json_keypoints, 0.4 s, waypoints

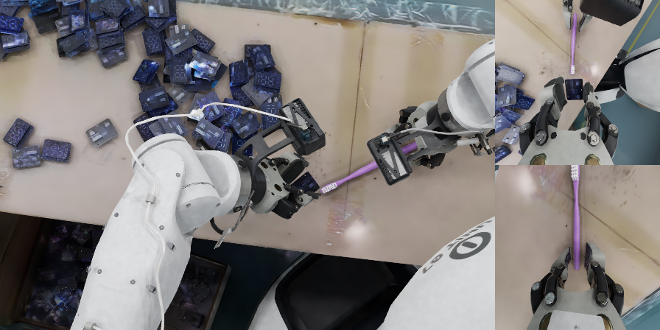R 235 -156 18, 8 42 -90, 98 -18 1, 26. L 275 8 91, -32 -61 -73, -94 12 31, 32. Camera 209 156 1009, 15 -11 -98, -59 -80 0
{"right": {"points": [225.7, -205.8, 126.9, 212.7, -151.4, 18.3, 258.3, -159.7, 18.5]}, "left": {"points": [313.2, 80.5, 179.0, 250.6, 10.8, 99.7, 299.5, 4.7, 83.3]}}

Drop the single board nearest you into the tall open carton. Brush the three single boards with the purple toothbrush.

{"right": {"points": [224.9, -205.5, 122.0, 223.2, -153.1, 13.6, 242.9, -156.4, 13.5]}, "left": {"points": [313.1, 80.6, 179.3, 265.5, 8.5, 95.4, 284.4, 6.2, 89.0]}}
